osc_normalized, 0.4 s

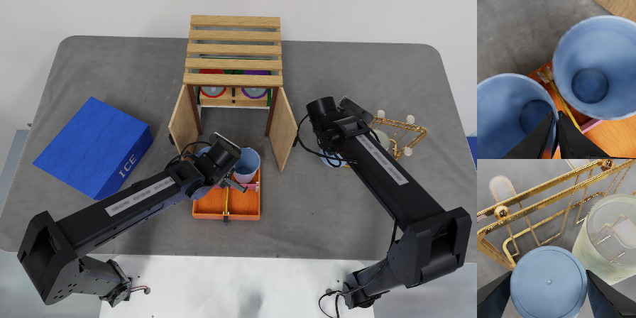R 385 -281 138, 43 -48 -77, -70 -71 6, 61. L 302 44 107, 50 -18 -85, -51 -85 -11, 5. Camera 1 1 855, 40 0 -92, 2 -100 1

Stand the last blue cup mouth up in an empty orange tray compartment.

[0.000, 0.001, 0.000, 0.001, -0.007, 0.003, 0.23, 0.004, -0.002, -0.005, -0.021, -0.003, 0.001, 0.62]
